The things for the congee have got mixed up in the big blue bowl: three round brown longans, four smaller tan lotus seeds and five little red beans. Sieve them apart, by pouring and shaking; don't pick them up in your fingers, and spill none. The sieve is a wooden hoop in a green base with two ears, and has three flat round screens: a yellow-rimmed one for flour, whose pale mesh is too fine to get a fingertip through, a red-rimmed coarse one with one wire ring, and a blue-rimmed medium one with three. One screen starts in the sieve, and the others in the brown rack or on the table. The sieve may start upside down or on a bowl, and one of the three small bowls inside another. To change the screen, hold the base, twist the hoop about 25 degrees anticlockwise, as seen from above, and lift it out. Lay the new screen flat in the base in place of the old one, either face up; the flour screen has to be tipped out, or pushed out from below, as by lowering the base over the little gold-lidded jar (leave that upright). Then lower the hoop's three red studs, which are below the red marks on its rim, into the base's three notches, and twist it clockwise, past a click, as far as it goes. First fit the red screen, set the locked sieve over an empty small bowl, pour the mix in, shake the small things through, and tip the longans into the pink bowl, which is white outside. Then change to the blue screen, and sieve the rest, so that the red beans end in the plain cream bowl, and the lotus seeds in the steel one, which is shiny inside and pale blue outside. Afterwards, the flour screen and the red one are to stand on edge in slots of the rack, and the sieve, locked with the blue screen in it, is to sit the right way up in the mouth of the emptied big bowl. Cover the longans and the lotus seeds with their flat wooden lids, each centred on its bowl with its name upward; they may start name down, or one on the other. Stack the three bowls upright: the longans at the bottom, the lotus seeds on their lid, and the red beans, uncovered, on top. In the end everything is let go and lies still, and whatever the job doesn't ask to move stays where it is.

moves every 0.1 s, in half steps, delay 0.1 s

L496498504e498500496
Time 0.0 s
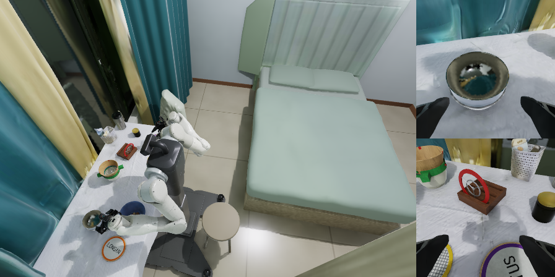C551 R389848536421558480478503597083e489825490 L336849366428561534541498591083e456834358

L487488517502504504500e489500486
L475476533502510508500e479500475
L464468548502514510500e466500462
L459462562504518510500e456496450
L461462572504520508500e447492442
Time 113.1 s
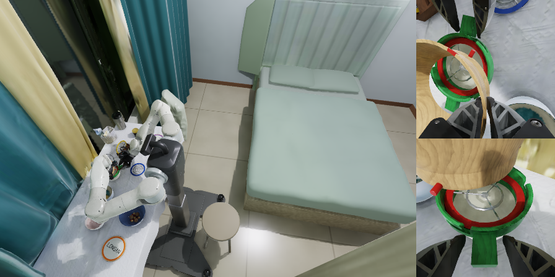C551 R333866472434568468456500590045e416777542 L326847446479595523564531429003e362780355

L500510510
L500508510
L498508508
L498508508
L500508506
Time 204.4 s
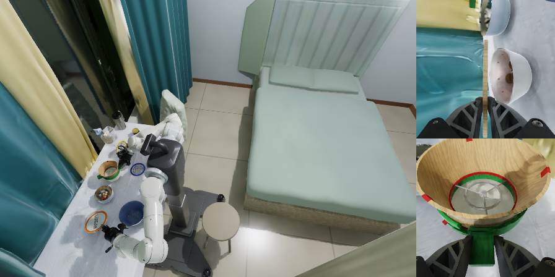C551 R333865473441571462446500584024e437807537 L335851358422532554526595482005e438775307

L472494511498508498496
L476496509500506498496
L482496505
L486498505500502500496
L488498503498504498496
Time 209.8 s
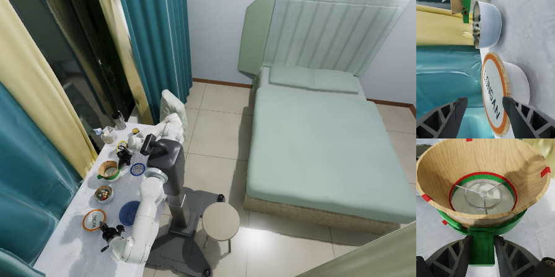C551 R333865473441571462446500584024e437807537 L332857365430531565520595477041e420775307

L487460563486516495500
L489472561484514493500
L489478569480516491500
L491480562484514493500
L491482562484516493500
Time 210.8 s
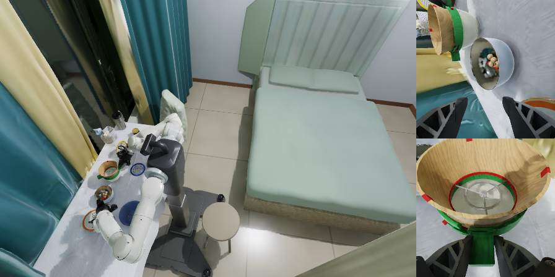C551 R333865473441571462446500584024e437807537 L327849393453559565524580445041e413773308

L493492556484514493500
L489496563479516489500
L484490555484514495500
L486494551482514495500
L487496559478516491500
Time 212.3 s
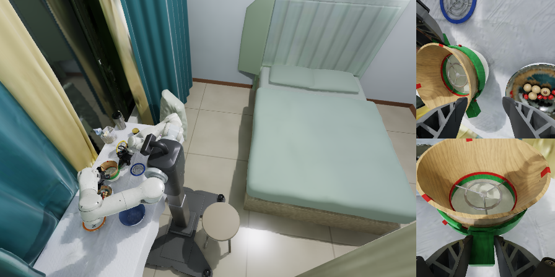C551 R333865473441571462446500584024e437807537 L320846436492592539509540409041e365755348

L493498526492508496500
L493498518492504496500
L493496516494502498500
L495498514496502498500
L496498510498504498500
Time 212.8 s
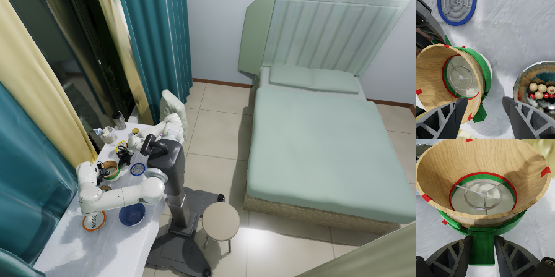C551 R333865473441571462446500584024e437807537 L319846441496594534506534406041e362755357

L496498510498504498500
L496498508496502498500
L498498510
L496498508498502500500
L498500504
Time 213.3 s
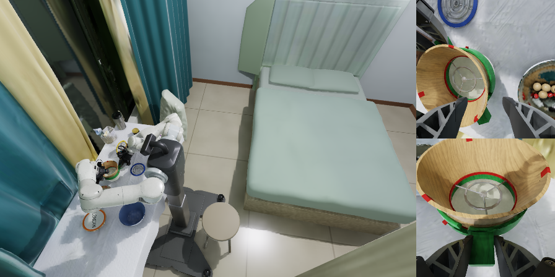C551 R333865473441571462446500584024e437807537 L319846443498595531504531405041e361755361

hold
hold
hold
L498520504500500500489
L494536508500500500489
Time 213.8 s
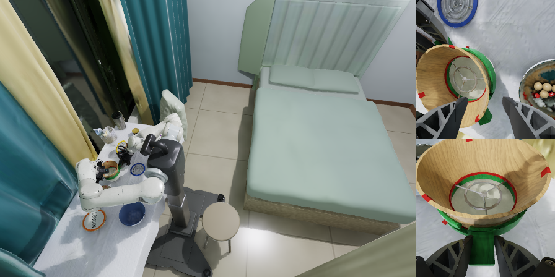C551 R333865473441571462446500584024e437807537 L319846444499595531504531405039e361755362

L496542506500500500493
L496524502
L498520502
L496518506
L498522504
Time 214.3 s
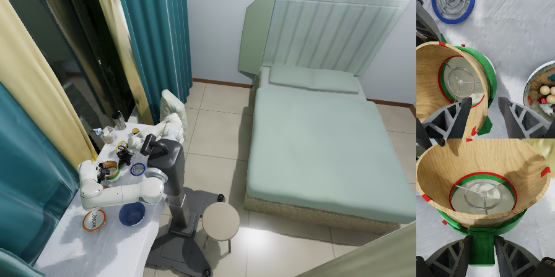C551 R333865473441571462446500584024e437807537 L318853445499595531504531405031e359759364

L498516504
L498514502
L498512502
L498512500
L498512502
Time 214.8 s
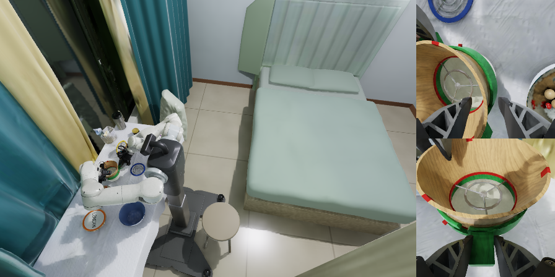C551 R333865473441571462446500584024e437807537 L318857447499595531504531405031e359761366

L498510502
L500508502
L498504500
hold
hold
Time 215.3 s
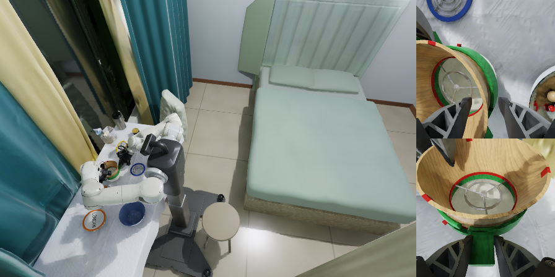C551 R333865473441571462446500584024e437807537 L318858447499595531504531405031e359762367

hold
hold
L500502498498500500469
L500502498500500500469
L500500500500500500482
hold
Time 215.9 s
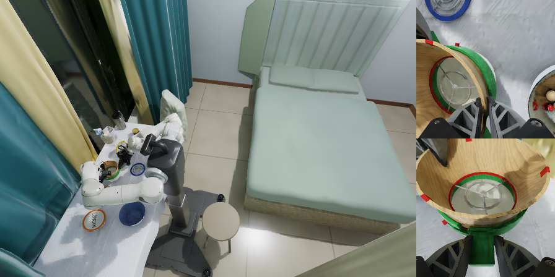C551 R333865473440571462446500584024e437807537 L318859447498595531504531405003e359762367

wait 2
L506498500500486500498
L514500501500474498498
L518498503500470500497
L518498503500470500497
L520498505500470500497
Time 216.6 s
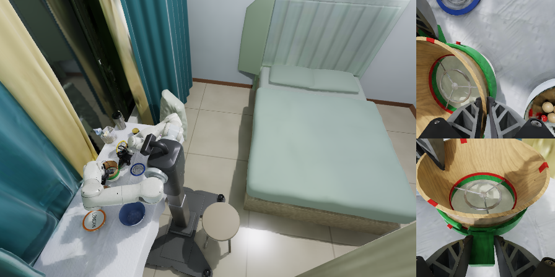C551 R333865473441571462446500584024e437807537 L320859447493595530521531407003e359761365

L520498507500470500497
L520498507502470500497
L518498507502470500497
L512484505500484500497
L506472504
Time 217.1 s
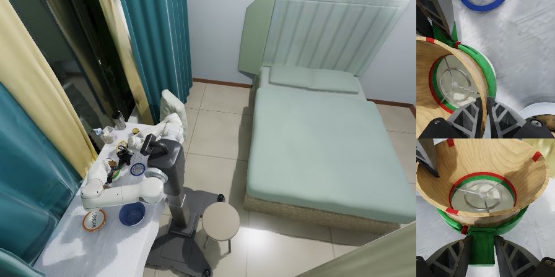C551 R333865473441571462446500584024e437807537 L324859448485595527545531416003e359761364

L502464504
L502466502
L500478502
L500492502
hold
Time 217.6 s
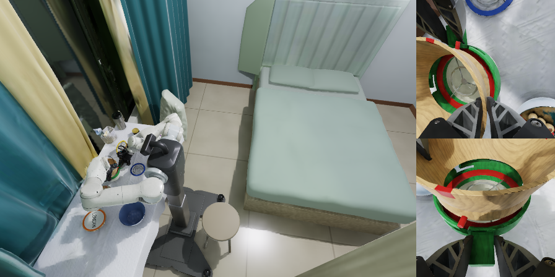C551 R333865473441571462446500584024e437807537 L324852449485595527545531416003e360758363

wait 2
R500500500502500500540
R500500500502500500540
R500498498500500500538
R500500498500500500518
hold
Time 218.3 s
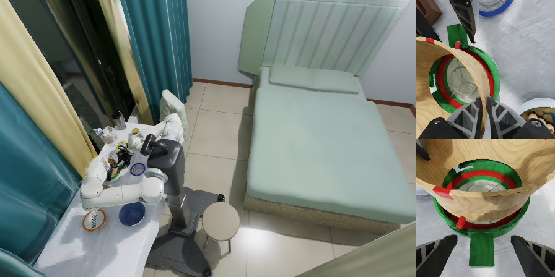C551 R333865473440571462446499584066e437807537 L324852449485595527545531416003e360758363

hold
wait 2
L500490492
L497482484
L495476480
L497476480
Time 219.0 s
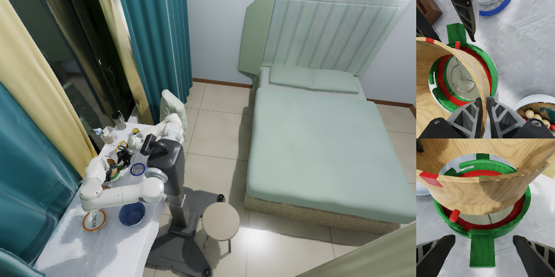C551 R333865473440571462446499584068e437807537 L324850447485595527545531416003e360757361

L497476482
L495478482
L497486488
L497488486
L497488480
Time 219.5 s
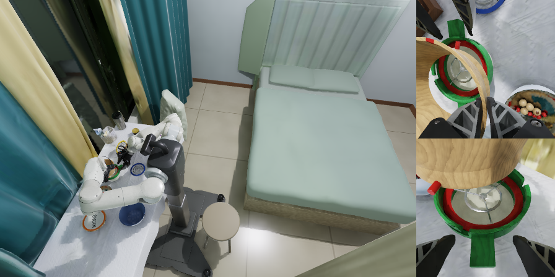C551 R333865473440571462446499584068e437807537 L323845442485595527545531416003e362754357

L493486474
L495488472
L495488472
L495488472
L495490476
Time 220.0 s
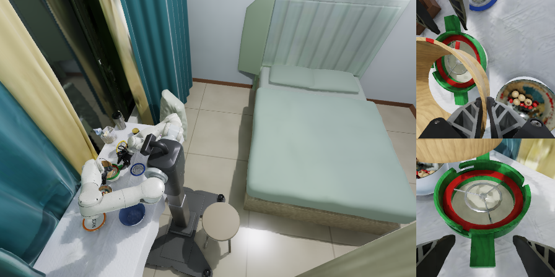C551 R333865473440571462446499584068e436807537 L322842436485595527545531416003e365752352

R500492502500500498500 L495490476
R498482504502498498500e490484508 L495488474
R496474504e490482508 L495486472
R496476506502498498500 L495486472
R498480506 L495488472
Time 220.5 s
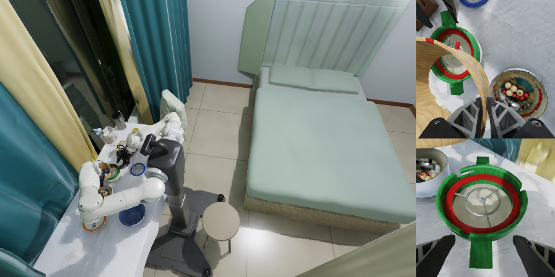C551 R333862473442572462445499583068e435805538 L321838430485595527545531416003e367751346

R494476506502500498500 L495488472
R496478506 L495490476
R486482499502498498500 L495490478
R478488495504496496500e468492497 L495490476
R470488491e460492494 L495488474
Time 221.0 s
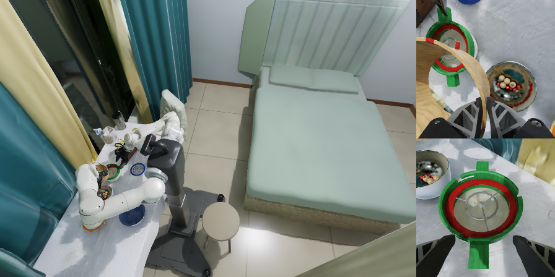C551 R331858473445575463444500583068e432804538 L320835424485595527545531416003e370750342

R470490491504498498500 L495488474
R472492491504498496500 L495488474
R474490491504496496500 L495488474
R476490493504498496500e464484496 L495490476
R480494495e470480499 L495494482
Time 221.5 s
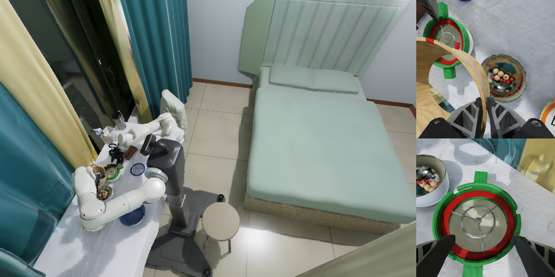C551 R325856471449578464441499581068e423804536 L319832418485595527545531416003e373749338

R484498493502498498500 L498498490
R487502489502498496500
R489502486502498496500
R489502488502498496500e476484497
R492502490e476476499
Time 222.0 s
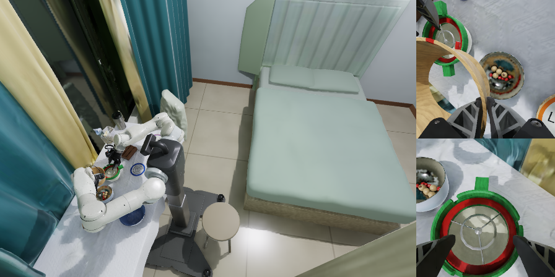C551 R321856468452580464440500580068e417802534 L319831417485595527545531416003e374749337

R490500494504498498500
R492502492
R492502492
R494502494500500498500e484480501
R496502494e482474501
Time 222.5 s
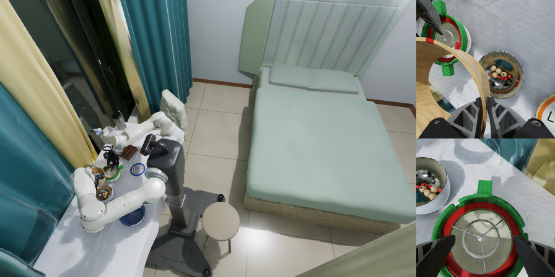C551 R320856465454581465439500579068e412799533 L319831417485595527545531416003e374749337

R494500498502500498500
R494502500
R494500496502500498500
R496502494e484478499
R496502494e484472501
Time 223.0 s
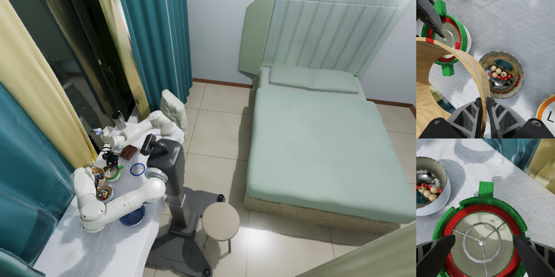C551 R319857464455583466439500579068e409796533 L319831417485595527545531416003e374749337

R494500500502498500500
R494500500
R494500496502500498500
R496502494e484482495
R496502494e484476499
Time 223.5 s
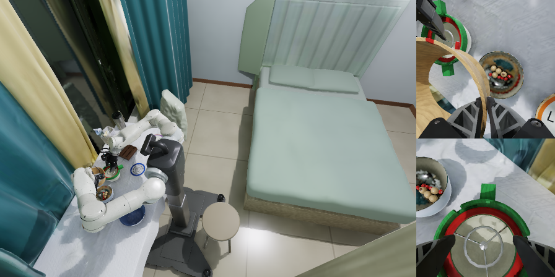C551 R318857462457584466438500578068e406792532 L319831417485595527545531416003e374749337

R496500500
hold
hold
hold
R498508500500494498500
R500516500500490498500
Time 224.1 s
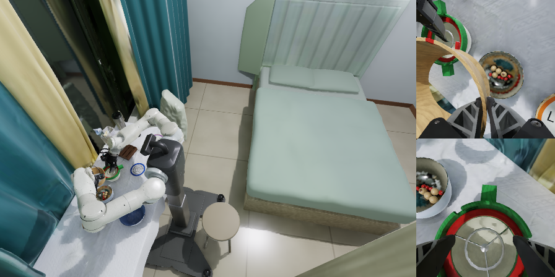C551 R317857462457584466437500578068e404789532 L319831417485595527545531416003e374749337

R500520504500492500500
R500518502500492500500
R500516502500492500500e492482500
R500514502500492500500e492480498
R500512504502494500500
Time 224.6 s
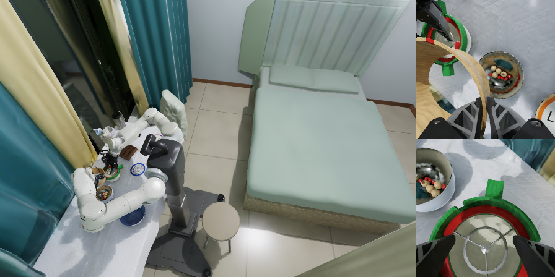C551 R317861462460584462431500573068e403788531 L319831417485595527545531416003e374749337

R500512502500494500500
R500508500
R500508502
R500508500
R502508500
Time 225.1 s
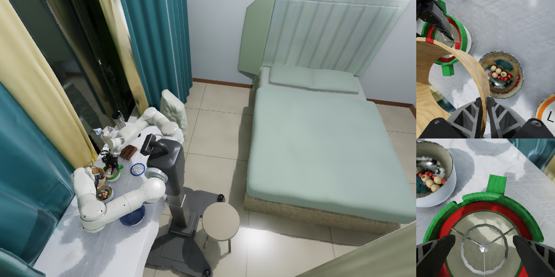C551 R317863462462584461429500570068e402786531 L319831417485595527545531416003e374749337

R502510500
R502510500500498500500e494492498
R502512500e494492498
R500508502
R500508500
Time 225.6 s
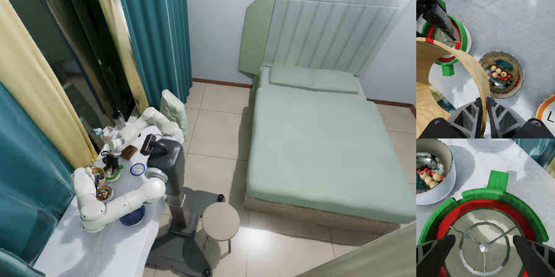C551 R317866462462584461428500570068e401786531 L319831417485595527545531416003e374749337

R500508500
R502508500500498500500
R504510500
R502510500
R502508500
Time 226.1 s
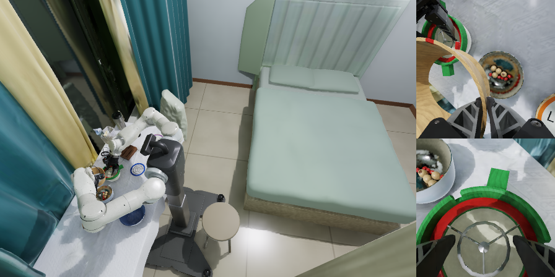C551 R317867462462583460428500569068e401786531 L319831417485595527545531416003e374749337

R502504500
hold
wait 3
R500500500500498500460
R500500500500498500460
R500500500502500500460
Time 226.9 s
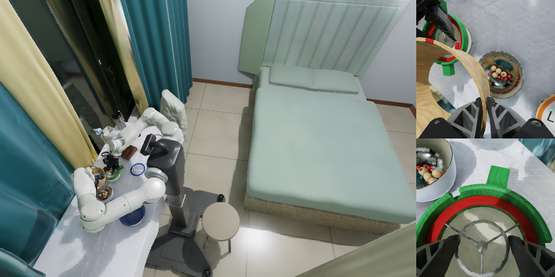C551 R318868462462584460427500569057e401786530 L319831417485595527545531416003e374749337

R500500500502500500460
R500500500500500500460
R500488502
R500476502
R498466502
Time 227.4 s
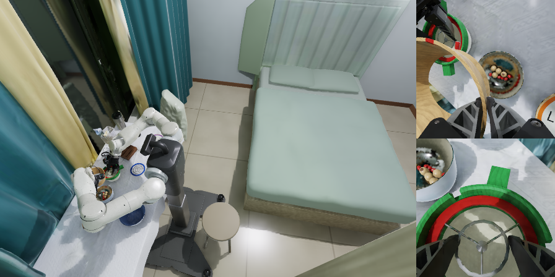C551 R318867462463584460427500569057e401786530 L319831417485595527545531416003e374749337

R496474500
R496476500
R498472500
R496464500
R498474500
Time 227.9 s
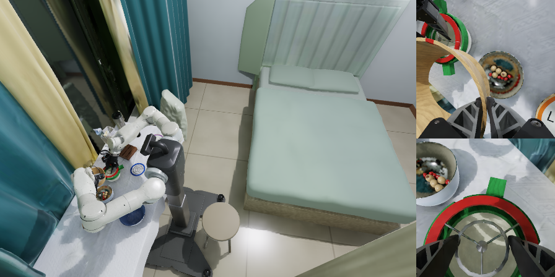C551 R318861462463584460427500569057e402784532 L319831417485595527545531416003e374749337

R506488502
R514496501
R518496503
R518498501e506486508
R516498501e504486506
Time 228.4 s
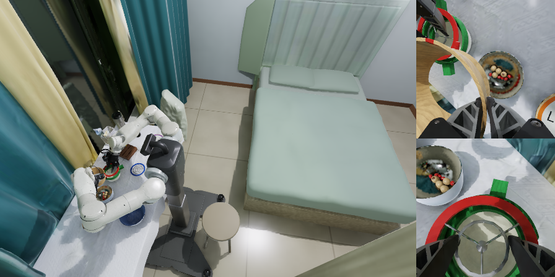C551 R320859462462584460427500569057e404783533 L319831417485595527545531416003e374749337

R512498503
R512498503
R510498502
R510500502
R510500502
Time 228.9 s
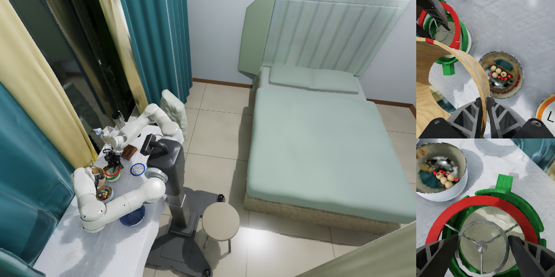C551 R323859463462584460427500569057e405781535 L319831417485595527545531416003e374749337

R510500502
R508500502
R508500502
R508500502
R508500502e500490502
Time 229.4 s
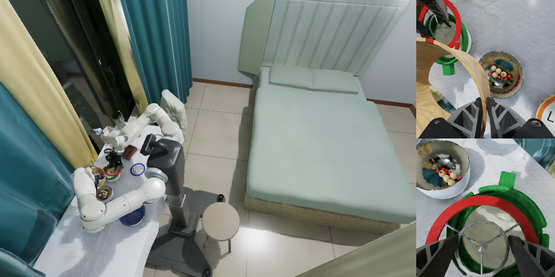C551 R325859463462584460427500569057e407781536 L319831417485595527545531416003e374749337

R504504502e498490500
R500504502
R498504500
R498506500
R500508500
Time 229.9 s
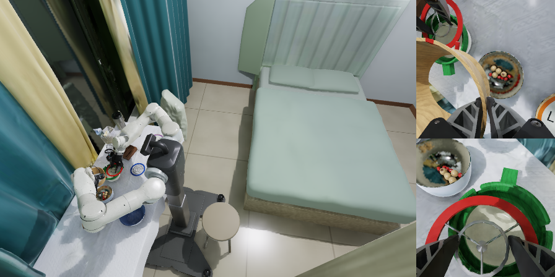C551 R326860463462584460427500569057e407780536 L319831417485595527545531416003e374749337

R500506500
hold
hold
hold
hold
R500500500500500500514
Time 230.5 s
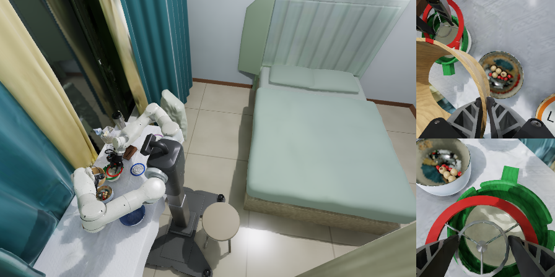C551 R326861463462584460427500569057e406780536 L319831417485595527545531416003e374749337

R500500500500500500512
R500500500500500500510
hold
hold
hold
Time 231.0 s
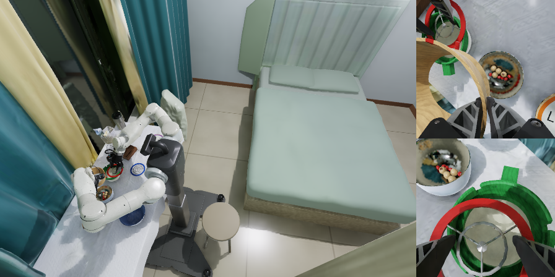C551 R326861463462584460427500569068e407780536 L319831417485595527545531416003e374749337

R502488502504500502500
R504476502506500506500
R506468500504498508500
R504466500504498508500
R504466502506498510500
R502474500504498508500
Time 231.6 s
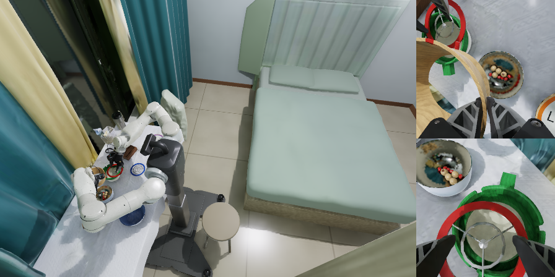C551 R327856463458583464427493568068e408778537 L319831417485595527545531416003e374749337

R510480502511496516500
R516478505519494525500
R526484499523492527500
R526490499523492527500
R528496499521490527500
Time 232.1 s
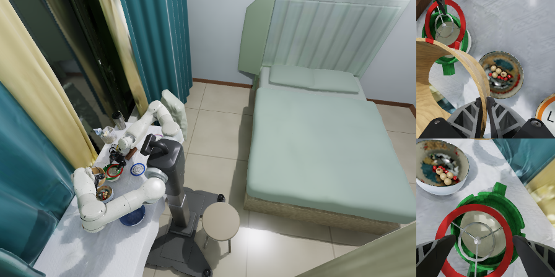C551 R329850464444578474428469562068e412778539 L319831417485595527545531416003e374749337

R528500501523492527500
R530504501523492527500e504502502
R530504499521492527500e502502500
R528502499521492527500
R528502499523492525500
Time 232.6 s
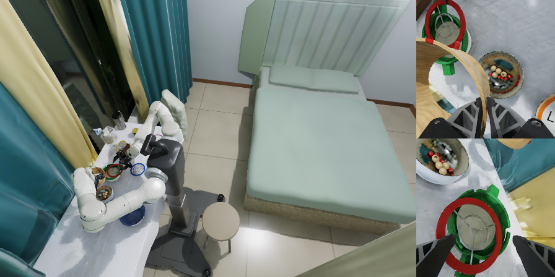C551 R334849465425564485437438548068e414779540 L319831417485595527545531416003e374749337

R530506499523492525500
R528506499523490527500
R530510499523492525500
R528510499523492525500
R528512499521492525500e485522487
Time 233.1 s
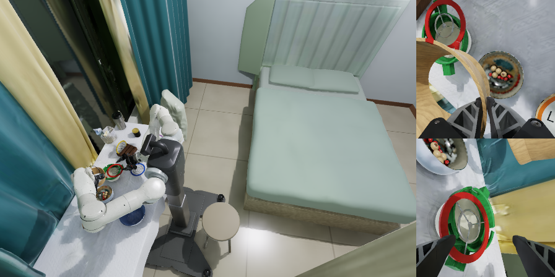C551 R340848465411545491454416528068e413785539 L319831417485595527545531416003e374749337

R526514503521494523500e483522485
R518512501515496513500
R512514501511496512500
R510512502513496513500
R514518503513496511500
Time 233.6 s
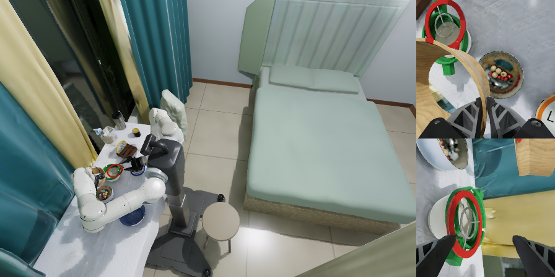C551 R344850465405530492470406514068e410790536 L319831417485595527545531416003e374749337

R512514501511496512500
R508512502508498508500
R506512502506500504500
R504510502504500504500
R504510500504498506500
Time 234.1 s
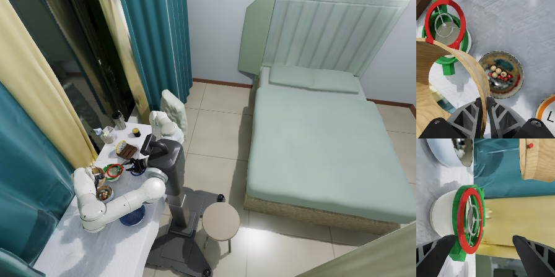C551 R346853466403523492477403507068e410794534 L319831417485595527545531416003e374749337

R504510500504498506500
R504510502
R504508502504500502500
R502506500504500504500
R502508500504498504500
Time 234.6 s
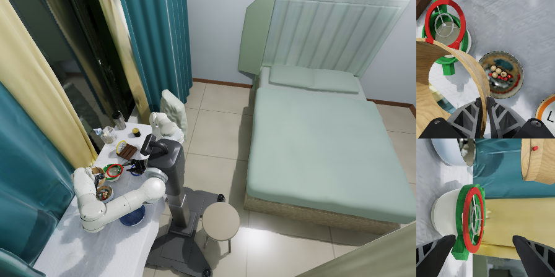C551 R347855466402519491480402503068e410796533 L319831417485595527545531416003e374749337

R502508500502498504500e516516501
R504508502502500504500e520518503
R504510506504502504500
R502506504
R500506502504500504500
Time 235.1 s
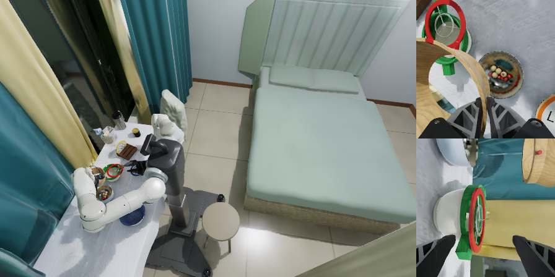C551 R348857466402516491484401501068e412800533 L319831417485595527545531416003e374749337

R500506500
R500504500502500502500
Re514508503
Re514506505
R500502506
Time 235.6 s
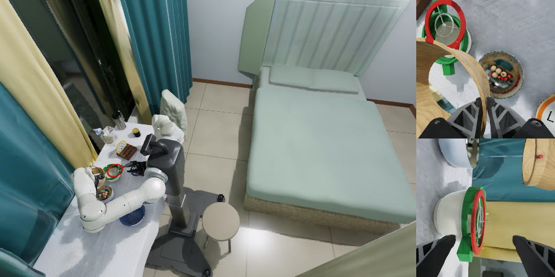C551 R348857465401514490486401499068e413801532 L319831417485595527545531416003e374749337

R500500504
R498500504
R498498504
R498498504
R498498504
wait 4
